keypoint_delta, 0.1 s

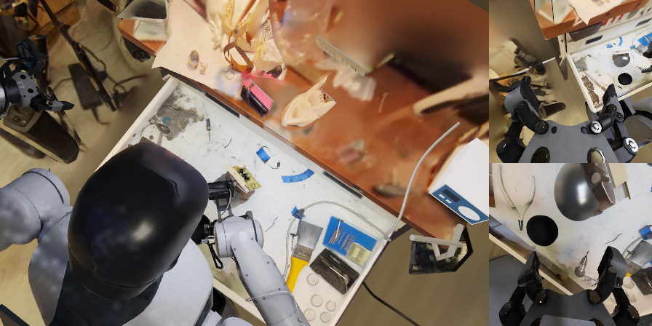R -43 1562 291, -13 94 31, 98 7 18, 113. L -425 1303 575, 71 56 43, 52 -1 -85, 121. Camera 1659, 0 96 28, 100 0 0

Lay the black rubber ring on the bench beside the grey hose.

R460510506510506489500501494
